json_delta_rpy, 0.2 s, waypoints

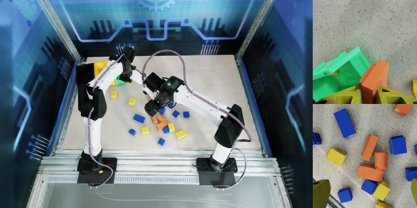R 248 -3 196, 19 25 -95, 71 -70 -4, 77. L 481 160 130, 34 2 -94, -89 34 -32, 11. Camera -159 -27 943, 49 3 -87, 1 -100 -3

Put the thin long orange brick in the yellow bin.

{"right": {"position": {"x": 19.3, "y": 65.9, "z": -48.8}, "rotation": {"roll": -4.5, "pitch": 1.4, "yaw": 15.2}, "grip": 0.76}, "left": {"position": {"x": 36.9, "y": 61.5, "z": 9.0}, "rotation": {"roll": -7.4, "pitch": -5.0, "yaw": 13.8}, "grip": 0.00}}
